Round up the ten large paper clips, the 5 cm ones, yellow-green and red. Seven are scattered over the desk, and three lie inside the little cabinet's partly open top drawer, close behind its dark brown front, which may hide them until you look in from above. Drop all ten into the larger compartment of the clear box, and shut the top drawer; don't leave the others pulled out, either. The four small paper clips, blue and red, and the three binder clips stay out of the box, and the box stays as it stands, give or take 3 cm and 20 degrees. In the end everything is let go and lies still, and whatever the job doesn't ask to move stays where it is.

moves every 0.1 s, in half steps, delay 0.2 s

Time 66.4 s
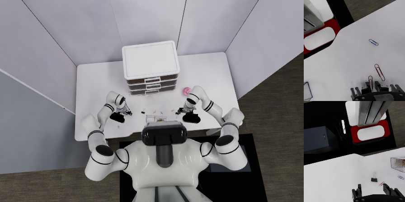C573 R548795324500600500401500512058e590722295 L447825332500600500406500533018e425721289

L503506502
L503504502
L503506500500500500488
L503508500500500500488
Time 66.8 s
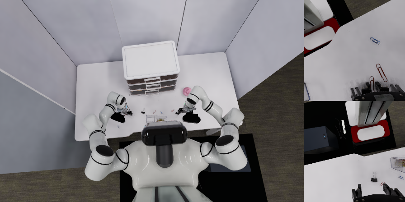C573 R548795324500600500401500512058e590722295 L447827333500600500406501533018e427721290

L503506500500500500493
L500504500
L500504500
L500504500
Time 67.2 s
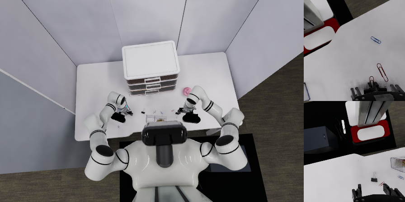C573 R548795324500600500401500512058e590722295 L447828333500600499406501533009e428721290

L500504500
L500504500
L500504500
L500504500
L504490498
L508474496
L529450489500506500500
L546434483500512503500
L576432478500536500500
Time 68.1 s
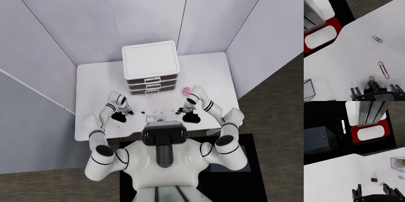C573 R548795324500600500401500512058e590722295 L450824332501600500406501533009e426721290

L588436475500558503500
L599444474502574501500
L606450471500586500500
L609460471499590502500e567492532
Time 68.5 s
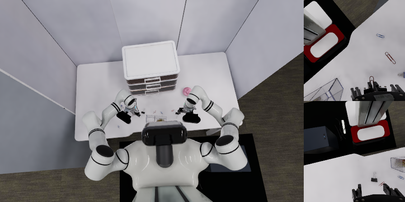C573 R548795324500600500401500512058e590722295 L466811328501600500420500560009e428718293

L615468470500590500500e579492529
L613484469500578500500
L605494470500570500500
L591506475500550500500
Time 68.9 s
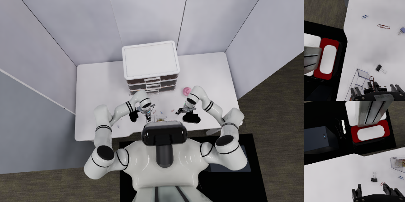C573 R548795324500600500401500512058e590722295 L489804322501600500472500596009e441716299

L577516479500534500500
L550516485500520500500
L533512490500510500500
L512508497e515486507
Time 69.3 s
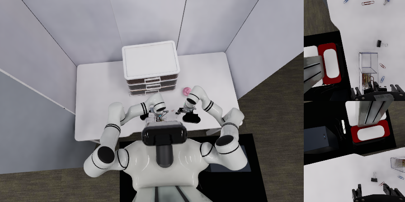C573 R548795324500600500401500512058e590722295 L506805318501600499506500600009e455714301

L506502499e504486508
hold
hold
hold
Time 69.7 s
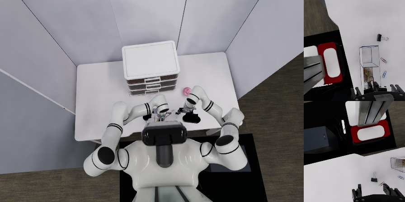C573 R548795324500600500401500512058e590722295 L509807317500600499509501600009e459713301

hold
L499500502502498501511
L500498500500498500511
L486496502500502500508
L470492502
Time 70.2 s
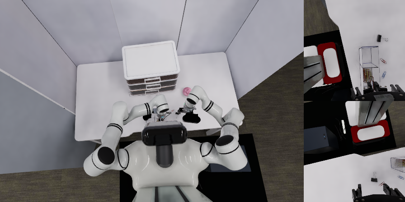C573 R548795324500600500401500512058e590722295 L508807317500600500508500600014e458712302

L430492509500514500500e431484517
L405490512500526500500e405480517
L382496517502546501500
L379504515502564501500
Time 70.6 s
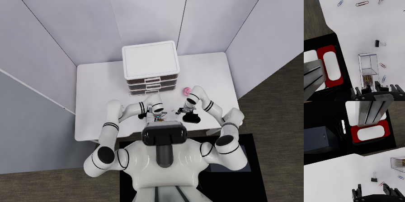C573 R548795324500600500401500512058e590722295 L500805318501600500517500599018e449711303

L374514515500574503500
L378520516500582500500
L382528514500584500500e415488469
L382534514500582500500e426492465
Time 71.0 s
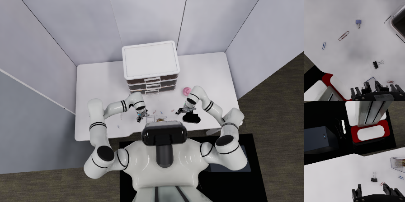C573 R548795324500600500401500512058e590722295 L475806321500600500564500577018e429706303

L389540512500572500500
L393542513500560500500
L413540508500542500500
L428536507500526500500
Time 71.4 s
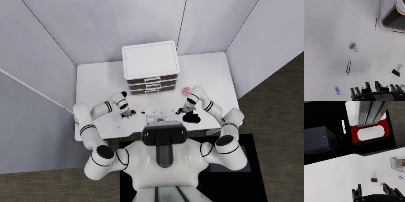C573 R548795324500600500401500512058e590722295 L452813325500600500597500526019e415704297

L455526503500514500500
L470516502500504500500
L488508499
L494504498
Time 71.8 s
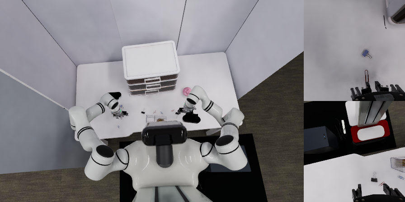C573 R548795324500600500401500512058e590722295 L439819326500600501600500507019e411704294

hold
hold
hold
L500512503
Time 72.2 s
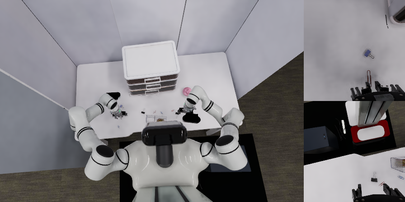C573 R548795324500600500401500512058e590722295 L438820326500600501600500507019e411705293

L500524510
L502532507
L505532507498498499500
L506524502
L506512499
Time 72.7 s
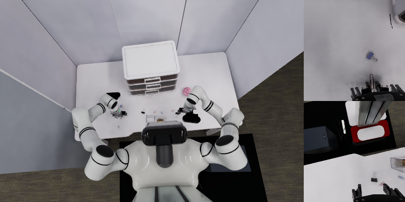C573 R548795324500600500401500512058e590722295 L437825328500600500600500507019e414708293

L507506501
L506506499
L506506499500500500487
L504508501500500500488
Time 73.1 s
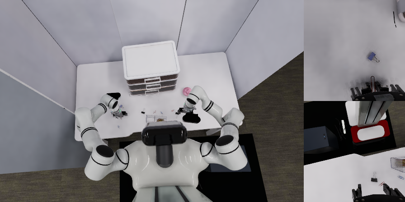C573 R548795324500600500401500512058e590722295 L437827328500600500600500508019e416710294

L508506499501502498494
L508504499
L508504499
L508504499
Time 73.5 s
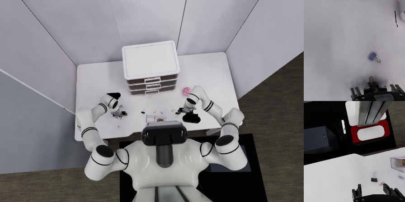C573 R548795324500600500401500512058e590722295 L437828328499600500600501508009e417710294

L508504499
L508504499
L508504499
L508504499
L517490498
L525476497
L552452492500494500500
L571438490500486503500
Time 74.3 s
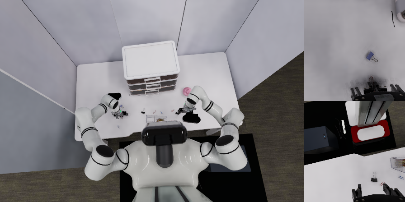C573 R548795324500600500401500512058e590722295 L439827328501600500600499508009e416709294

L600436486500468500500
L602440486500448500500
L613446482500430500500
L618452483500420500500e566530516
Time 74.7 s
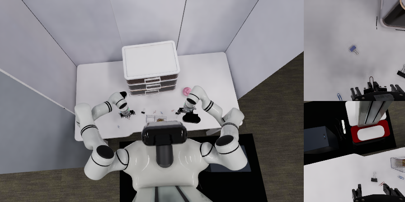C573 R548795324500600500401500512058e590722295 L455815325500600500595500531009e418706298

L620460480499416502500e581540510
L623468477499414502500
L623480477500424500500
L620490480502432501500
